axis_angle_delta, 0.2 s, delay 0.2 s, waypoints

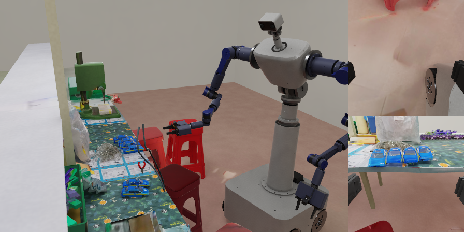R 673 -425 68, 94 -34 -8, -34 -94 -1, 82. L 337 412 -208, 34 -1 -94, 1 -100 2, 82. Base. Camera 1724 1129 857, -55 -76 -34, -81 58 0

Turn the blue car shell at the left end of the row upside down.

right position: 0.0 0.0 0.0
left position: 0.1 0.0 0.0
base: 1.9 0.5 1.2
